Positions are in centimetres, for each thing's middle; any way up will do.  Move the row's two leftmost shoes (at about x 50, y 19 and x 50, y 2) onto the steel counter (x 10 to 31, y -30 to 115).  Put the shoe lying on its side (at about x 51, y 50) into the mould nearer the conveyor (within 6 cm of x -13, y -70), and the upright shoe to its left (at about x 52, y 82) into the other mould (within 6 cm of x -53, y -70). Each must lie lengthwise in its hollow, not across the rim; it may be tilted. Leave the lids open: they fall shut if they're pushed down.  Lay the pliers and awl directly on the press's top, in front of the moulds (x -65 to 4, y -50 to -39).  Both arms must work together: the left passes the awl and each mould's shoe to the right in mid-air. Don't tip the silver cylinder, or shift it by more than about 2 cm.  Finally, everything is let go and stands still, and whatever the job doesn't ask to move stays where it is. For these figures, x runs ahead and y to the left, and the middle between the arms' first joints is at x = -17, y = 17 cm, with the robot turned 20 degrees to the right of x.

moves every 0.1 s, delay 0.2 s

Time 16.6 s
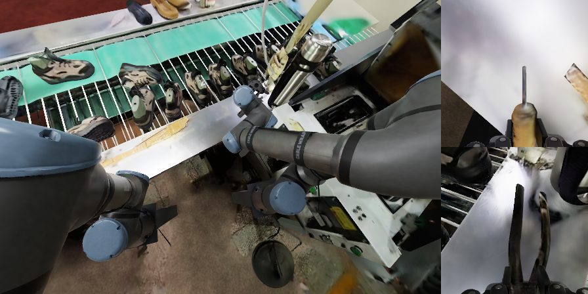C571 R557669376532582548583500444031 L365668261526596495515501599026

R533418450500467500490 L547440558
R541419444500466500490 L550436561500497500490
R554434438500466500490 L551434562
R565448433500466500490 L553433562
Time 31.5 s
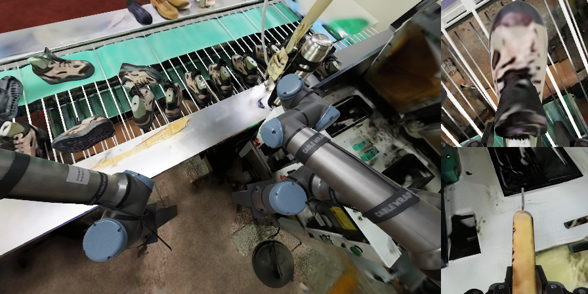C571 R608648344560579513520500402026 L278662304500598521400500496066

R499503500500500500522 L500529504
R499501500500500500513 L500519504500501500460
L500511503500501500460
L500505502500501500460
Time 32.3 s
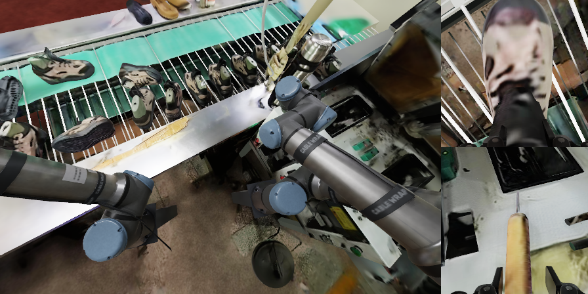C571 R608649343560579512519500402047 L278673304500598521400500497036

L500498500500500500466
L500498500500500500466
L500498500
L500498500
L500498501
L500498501
L500498501
R498494499 L500490501
R496488499 L500482501
R490471498 L499460501
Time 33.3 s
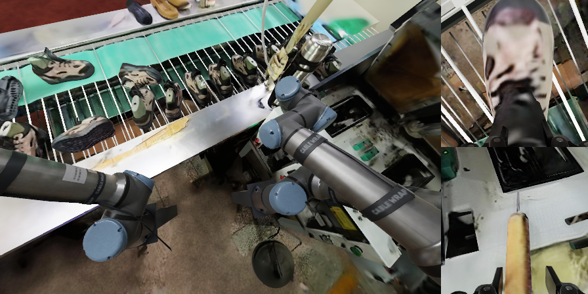C571 R608649343560579512520500402047 L278673304500598521400501497034

R485456497 L498440501
R476443496500497500500 L502420501
R470434495500494500500 L505406501500502501490
R459433495500487500522 L520403503500505501490
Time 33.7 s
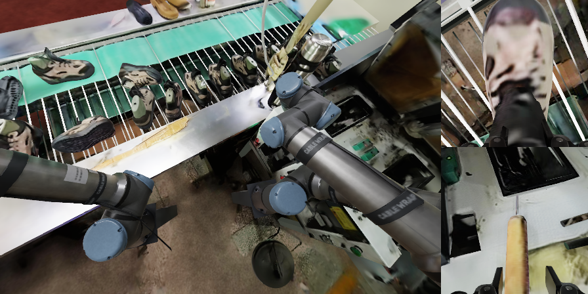C571 R606644343560579512520500402047 L278665304501598521400501497034

R450435495501480500522 L533405505500509501490
R437440495501470499522 L554417507500514501490
R427445495501462499521 L571429510500518501490
R420448496501455499507 L585442511500522501490
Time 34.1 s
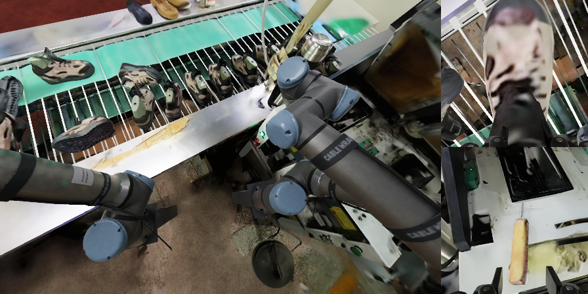C571 R597629342559579518529500404055 L282643305501598521400501501034

R416450496501452499500 L596453513500524500490
R413451495502450499500 L601460513500525500490
R412452495502449499500 L604463514500526500490
R411454494502448499500 L605465514501526500490
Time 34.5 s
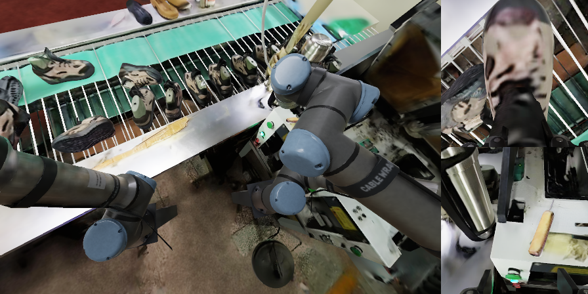C571 R579616341550578537560500420069 L301628308504598520402501517034

R411456494502448500500 L606466514501527500490
R411460493502448500500 L606467513501527500490
R411462493502448500500 L607468513500527500490
R411466492503448501500 L607470513500528501490
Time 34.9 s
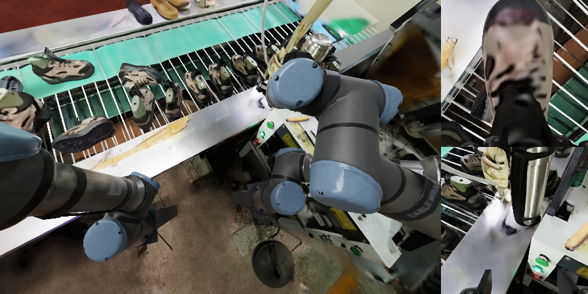C571 R558605339530577556588500452069 L326620311509598519408501538034

R412468491503448501500 L608472513500528501490
R413471490504448502500 L608474513500529501490
R414475490504448502500 L608476513500529500490
R415479489504448502500 L608479513500530500490
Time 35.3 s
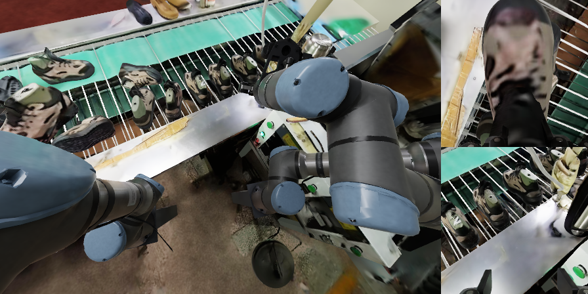C571 R536597338503577564600502493069 L352612315513598517419501558034

R416482489505448502500 L609481513500531500490
R417485488505448503500 L609483512500532500490
R418487488505448503500 L610485512500532500490
R419489488505448504500 L610488512500533500490
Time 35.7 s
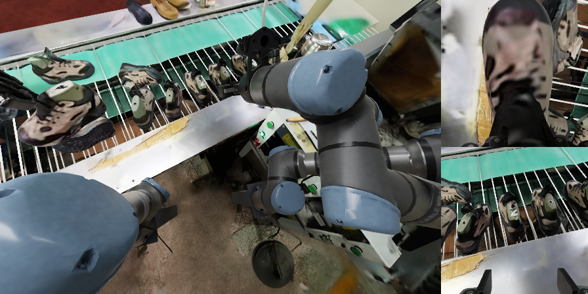C571 R516592335474575561593503536069 L378607319516598513435501576034

R419489488505448504500 L610490512500533500490
R420490488505448504500 L610491513501533500490
R420490488505448504500 L610492513501534500490
R425489489505451505500 L606492513501533501490
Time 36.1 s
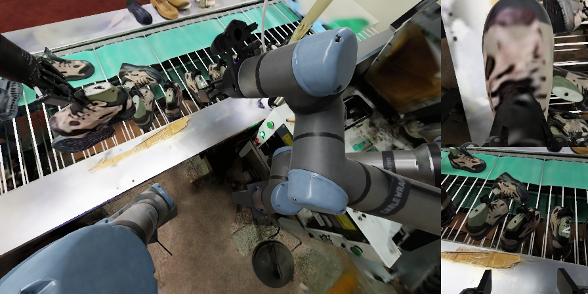C571 R496590332449573546569504572069 L405604322520598508458501591034

R429490490505454505500 L603492513501532500490
R439491492504460504500 L590494511500528500490
R448493493504466504500 L579495510500525500490
R460494495503474503500 L561496508500519500490
